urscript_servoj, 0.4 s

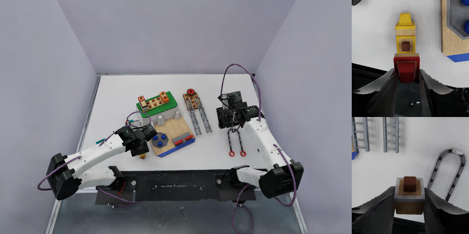R joints 13 69 64 -56 -1 -1, 252 -244 168, 47 11 -88, 24 -97 0, 31. L joints -49 65 49 -65 -19 -67, 136 178 97, 35 11 -93, 32 -95 1, 31. Camera -173 14 950, 51 -2 -86, -1 -100 1
servoj([0.2253, 1.2127, 1.1104, -0.9830, -0.0103, -0.0110]) # right
rq_move(167) # right
servoj([-0.8634, 1.1428, 0.8603, -1.1301, -0.3356, -1.1740]) # left
rq_move(168) # left

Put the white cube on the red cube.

rq_move(206) # right
servoj([-0.8643, 1.1439, 0.8472, -1.1317, -0.3469, -1.1786]) # left
rq_move(207) # left
